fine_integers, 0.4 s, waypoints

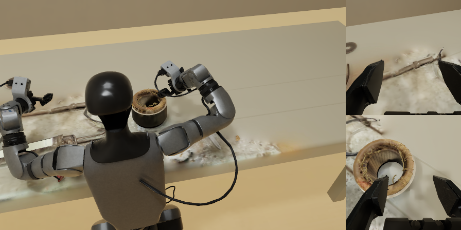R 331 -179 137, 56 42 -71, 59 -80 -1, 67. L 367 273 163, 87 -37 -31, -39 -92 2, 80. Camera -527 -25 853, 70 -15 -70, -20 -98 1
33085,-17899,13690,-25629,-8373,-10529,6741,36726,27251,16276,23196,-4455,16684,7980

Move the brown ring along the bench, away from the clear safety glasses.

34645,-16723,13039,-26524,-9151,-8515,5763,36726,27252,16278,23196,-4455,16685,7980
